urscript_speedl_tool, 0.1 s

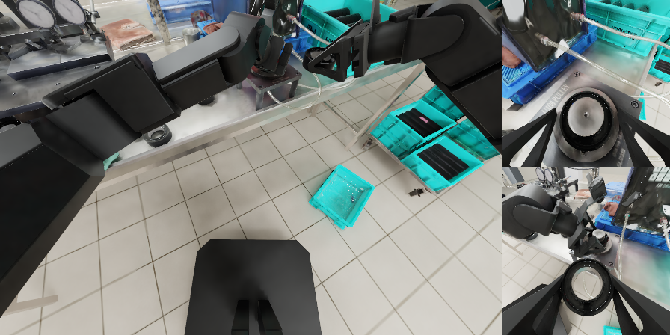R 152 179 369, -70 51 51, 59 1 81, 67. L 52 242 484, 36 61 71, 89 0 -45, 90. Base. Camera 343, 1 87 49, 100 -2 0

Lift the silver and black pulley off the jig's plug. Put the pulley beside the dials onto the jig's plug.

speedl(in_tool([0.000, 0.000, 0.000, 0.00, 0.00, 0.00]), a=5) # right
rq_move(114) # right
speedl(in_tool([-0.030, -0.005, -0.001, 0.02, -0.18, -0.02]), a=5) # left
rq_move(21) # left
set_base([0.000, 0.000, 0.00])
